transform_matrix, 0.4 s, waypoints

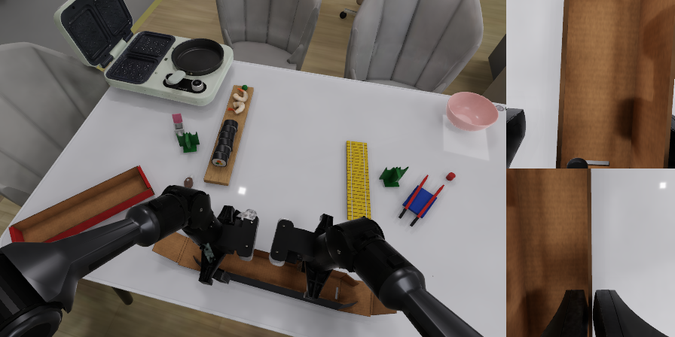R 313 -60 62, 12 22 -97, 99 -4 12, 2. L 302 91 47, -1 -30 -95, -100 4 0, 82. Camera 105 -3 695, 54 12 -83, 22 -97 0
right matrix: 0.010 0.992 0.124 0.313 0.975 -0.037 0.218 -0.060 0.221 0.119 -0.968 0.062; gripper: 0.002
left matrix: -0.041 -0.999 -0.012 0.302 -0.952 0.043 -0.302 0.091 0.302 -0.001 -0.953 0.047; gripper: 0.082

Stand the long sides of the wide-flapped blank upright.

right matrix: 0.005 0.994 0.109 0.310 0.978 -0.028 0.208 -0.060 0.210 0.106 -0.972 0.061; gripper: 0.000
left matrix: -0.029 -1.000 -0.006 0.288 -0.945 0.029 -0.325 0.089 0.325 -0.003 -0.946 0.052; gripper: 0.083
